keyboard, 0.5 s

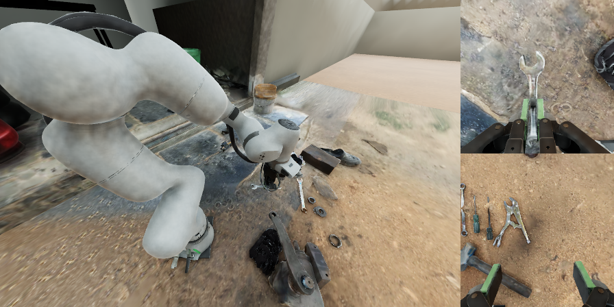R 151 311 -574, 46 89 0, 1 0 -100, 90. L 176 546 351, -1 100 1, -2 1 -100, 13. Camera 714, 0 69 73, 100 0 0

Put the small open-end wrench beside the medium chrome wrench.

L> d43 r8 s60 q1 x13
